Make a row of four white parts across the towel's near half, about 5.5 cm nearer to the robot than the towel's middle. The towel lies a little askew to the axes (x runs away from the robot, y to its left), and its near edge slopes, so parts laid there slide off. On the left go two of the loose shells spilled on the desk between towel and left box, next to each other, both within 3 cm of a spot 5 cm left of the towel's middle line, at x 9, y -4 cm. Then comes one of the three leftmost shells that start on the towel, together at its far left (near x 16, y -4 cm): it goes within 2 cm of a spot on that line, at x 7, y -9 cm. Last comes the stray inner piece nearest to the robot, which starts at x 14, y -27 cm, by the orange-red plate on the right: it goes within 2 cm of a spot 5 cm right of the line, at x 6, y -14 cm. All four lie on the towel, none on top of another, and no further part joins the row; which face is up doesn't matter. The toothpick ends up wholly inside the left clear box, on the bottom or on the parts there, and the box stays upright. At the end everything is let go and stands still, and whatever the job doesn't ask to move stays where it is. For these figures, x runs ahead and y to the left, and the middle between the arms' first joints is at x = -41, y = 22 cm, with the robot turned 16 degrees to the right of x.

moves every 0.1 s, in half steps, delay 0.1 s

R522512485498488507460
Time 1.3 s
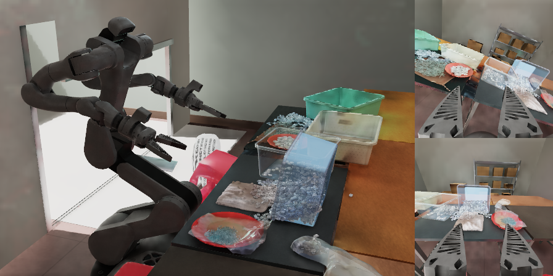C520 R476662647587535465463497407119e332626724 L521665768587535465476467409119e363624814

R546524470499476515460
R546512474500480511460
R550504475497478510460
R555520469499472513460
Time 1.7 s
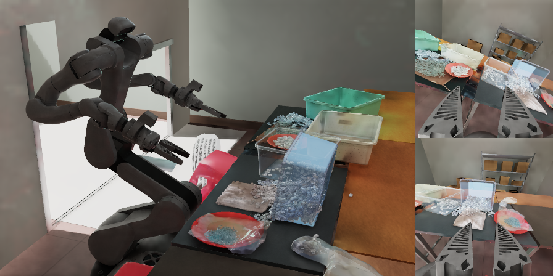C520 R482666643587542476476494403056e340642711 L521665768587535465476467409119e363624814

R545512472497478510465
R549510471497478510482
R552522468497472516494
R543514467496480512500
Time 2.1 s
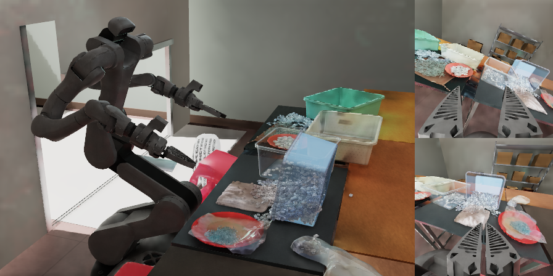C520 R491671638586550491494493400008e352654687 L521665768587535465476467409119e363624814

R545512466496480512500
R551522466499474515500e553476363
R542514469498478511500e542472390
R542512469496478512500
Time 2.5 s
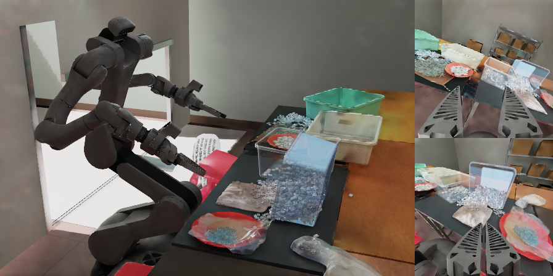C520 R499675631581558503510492401008e363654662 L521665768587535465476467409119e363624814

R551522470497472516500
R543510467495478510500
R546506464495478510500
R552522468497472514500
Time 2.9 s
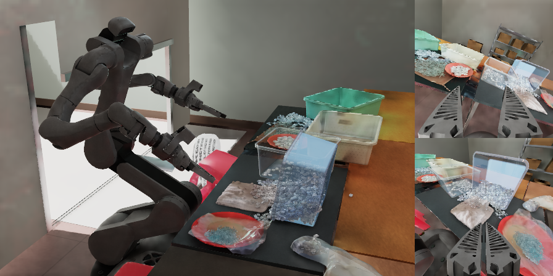C520 R507680627574565516527493404008e373646644 L521665768587535465476467409119e363624814

R544506462495480510500
R546502457495480508500
R553518465497474514500
R547500455495482508500
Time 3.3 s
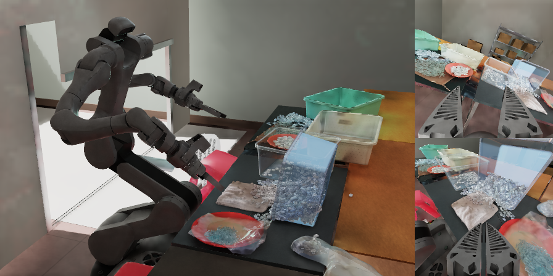C520 R514688624562573528544497410008e387638633 L521665768587535465476467409119e363624814

R556486451493482505500
R558516466496474512500
R556494466498482505500
R560482473499492496500e570472493
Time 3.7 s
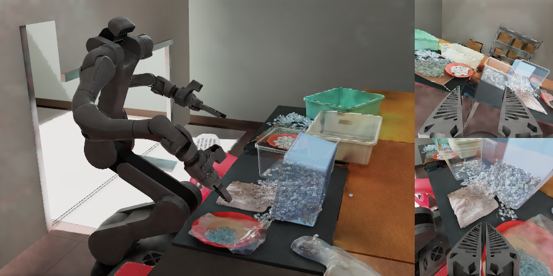C520 R522693617550579535557500418008e406632628 L521665768587535465476467409119e363624814

R543514484499494498500e552480498
R541510478
R535508485499498498500
R526514495
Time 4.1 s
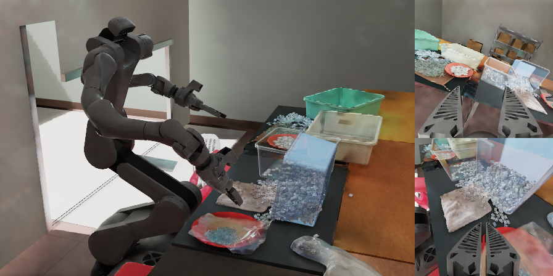C520 R530696613549579537560500420008e417629628 L521665768587535465476467409119e363624814

R521510499498496501500
R516508498e523484498
R512506498e515482494
R513496489
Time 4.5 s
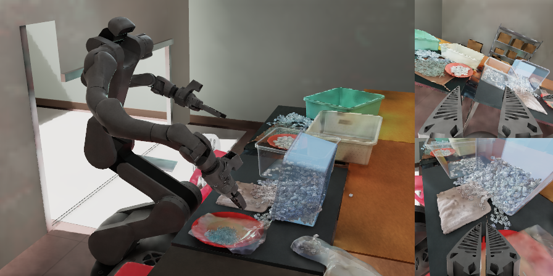C520 R533699613547580537562500421008e423628630 L521665768587535465476467409119e363624814

R510500492
R510508498
R508510499
R506508500
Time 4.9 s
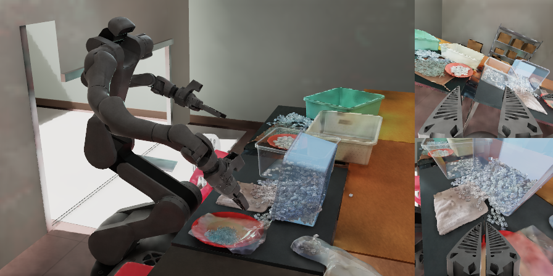C520 R535699612548580537561500421008e425627630 L521665768587535465476467409119e363624814

R504506499e507488495
Re504488494
R504492492
R502496495
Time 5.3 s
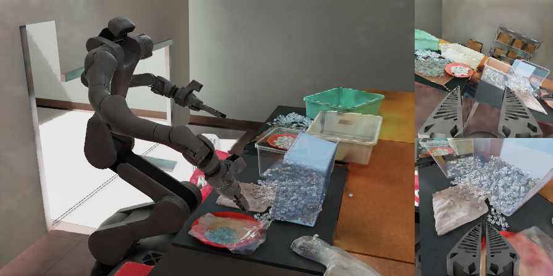C520 R535701612547580537562500421008e425626629 L521665768587535465476467409119e363624814

hold
hold
hold
hold
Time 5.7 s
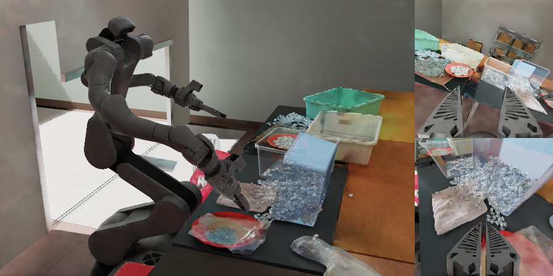C520 R535700611548580537561499421008e426626629 L521665768587535465476467409119e363624814

R511508511
R519512516
R521514516
R516512509
R512510508
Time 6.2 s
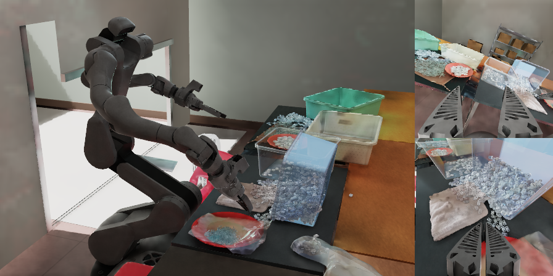C520 R539702614548579537561500421008e428626631 L521665768587535465476467409119e363624814

R506512504
R501514497
R499514496e506492498
R499514498e503490497
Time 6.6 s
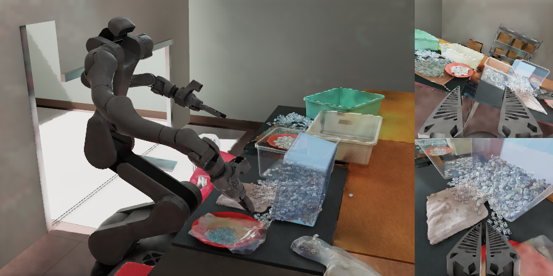C520 R540705616548580537562500421008e430627632 L521665768587535465476467409119e363624814

R501504491
R501504491
R500504496
hold
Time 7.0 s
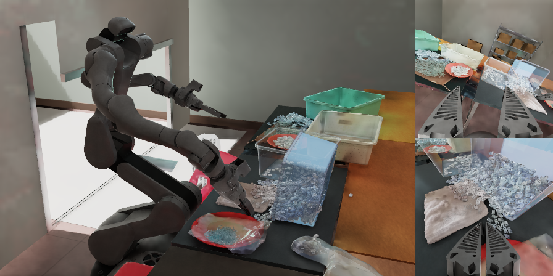C520 R540706615548580537562500421008e430626632 L521665768587535465476467409119e363624814

hold
hold
hold
hold
R500502500
R500502500
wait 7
R497502499501500502495
R497502499501500502495
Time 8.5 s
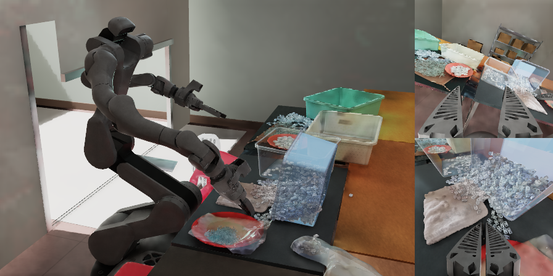C520 R540706615548580537561500421006e430626632 L521665768587535465476467409119e363624814

R498502501500500500495
hold
hold
hold
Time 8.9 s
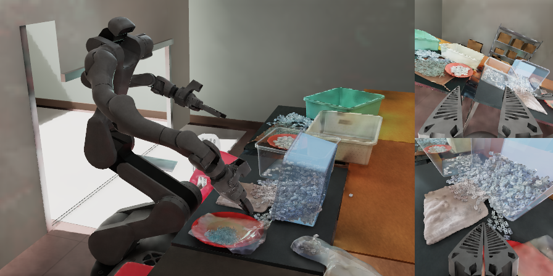C520 R540706615548580537562499421000e430626632 L521665768587535465476467409119e363624814

R499500498500500500506
R499500498
R499502498
R497502499
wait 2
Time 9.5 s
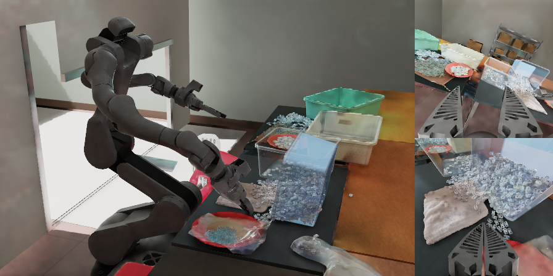C520 R540706615548580537562499422000e429626631 L521665768587535465476467409119e363624814

R499484498501516502500
R499468498501530502500
R494464500501536502500
R488470502501536502500
R490466514501534504500
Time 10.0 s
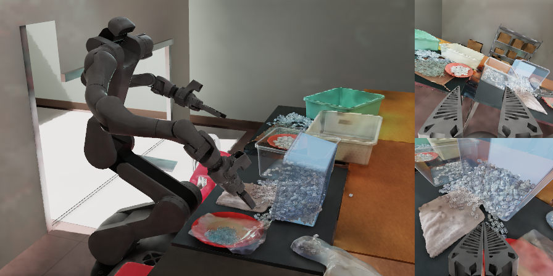C520 R542699615555579527545499411000e420627628 L521665768587535465476467409119e363624814

R492464524500532504500
R494480519499516503500
R490502512
R496502501
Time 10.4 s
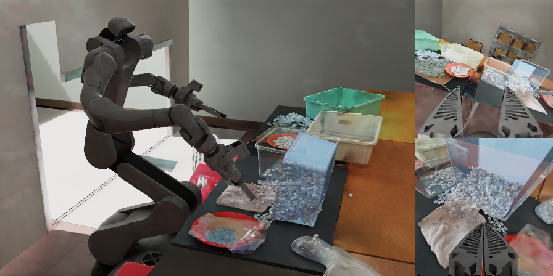C520 R541693618558580517530499405000e415627626 L521665768587535465476467409119e363624814

hold
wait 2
R507470536504508500500
R514440572504514500500
R515434597504514500500
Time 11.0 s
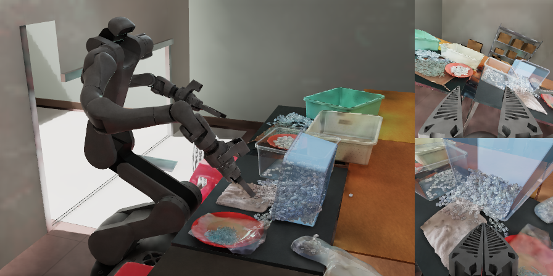C520 R542689622559579516526500403000e416628627 L521665768587535465476467409119e363624814

R514438600505512502500
R515442603507512502500
R520438606506512500500
R529426596504516499500
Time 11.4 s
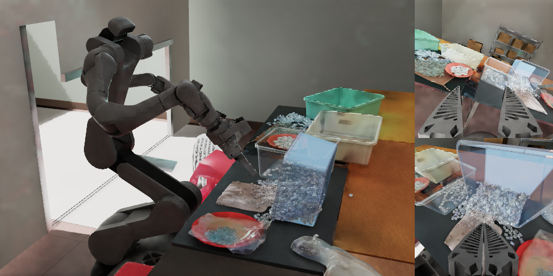C520 R545677640560579513516505401000e424630632 L521665768587535465476467409119e363624814

R534420603504518499500e564474517
R537428599504516500500e562474517
R541430593504516500500e559468514
R543436580504516499500e553466510
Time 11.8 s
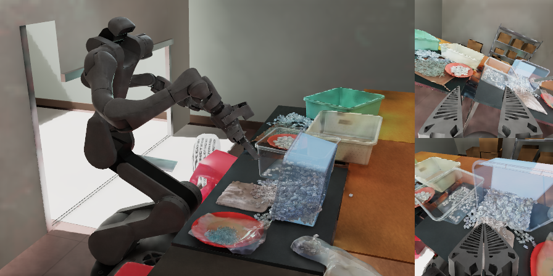C520 R549668656560579510508507401000e432627634 L521665768587535465476467409119e363624814

R532454541501510497500
R533468537501508497500
R538476550504510499500
R546466560505510496500
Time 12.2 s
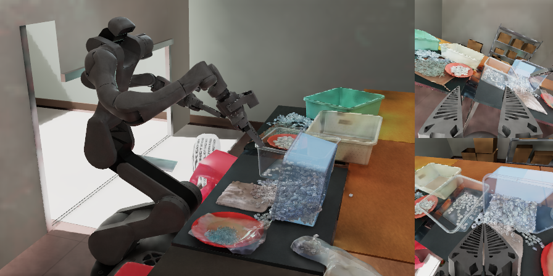C520 R555662667560580507501508400000e439621635 L521665768587535465476467409119e363624814

R535464532502508495500e516442481
R539470530500508496500e526448495
R551474539503510497500
R558476553503512497500
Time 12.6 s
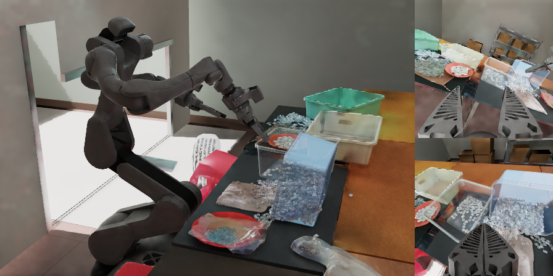C520 R562659676561579505495510401000e444613634 L521665768587535465476467409119e363624814

R536486540502508499500e532456512
R543486535503508497500
R555500539503510497500
R557516551504510499500
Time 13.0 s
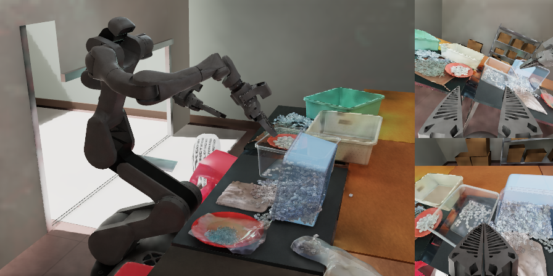C520 R570658684561579502489512401000e451607638 L521665768587535465476467409119e363624814

R539510535502506499500e529476526
R536522527502506499500e522476519
R548524527503510497500
R551538534503510497500
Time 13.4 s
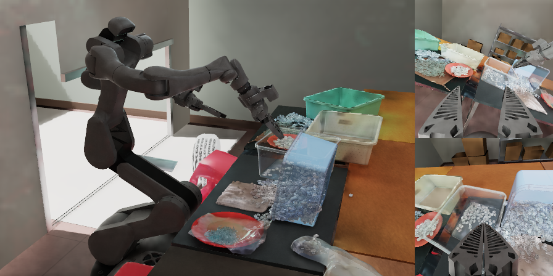C520 R578663690561579500483513402000e458605645 L521665768587535465476467409119e363624814

R532530529502506499500
R525542523503506501500e516498526
R532556518504508499500e516502532
R541554519503510497500
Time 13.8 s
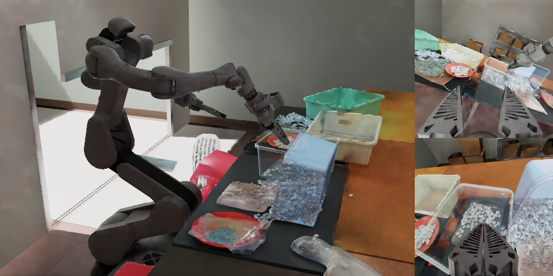C520 R585671695561579498478514403000e462607653 L521665768587535465476467409119e363624814

R528534513501508497500
R520546514502506499500
R525560510504508499500
R523568511503510501500
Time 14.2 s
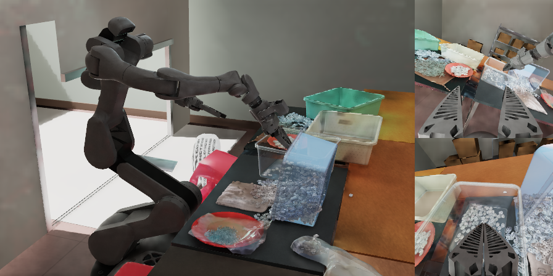C520 R590680697562578496473517405000e464610660 L521665768587535465476467409119e363624814

R516548509503506501500
R514538508502504499500
R511538502501506497500
R510536505
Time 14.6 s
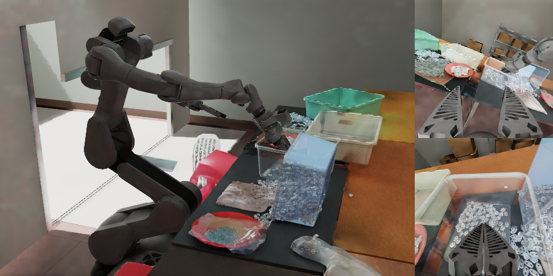C520 R594690698561579495469518407000e465614667 L521665768587535465476467409119e363624814

R510530503500504500500e505504526
R509524501
R512510504501504497500
R508510504
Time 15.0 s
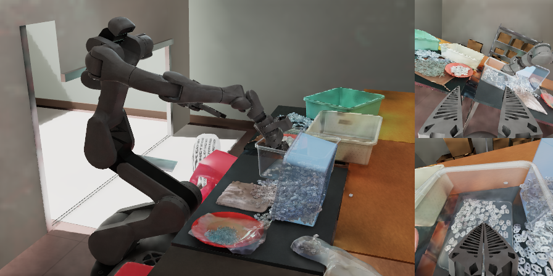C520 R595695698561579493466518408000e466615671 L521665768587535465476467409119e363624814

R505514502
R504512500
R504510500500502500500
R504512500
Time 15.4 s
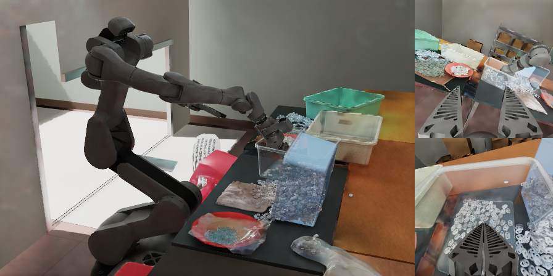C520 R596697698561579493465519408000e466616674 L521665768587535465476467409119e363624814

R503510503
R501508502
R501506502
R500504500
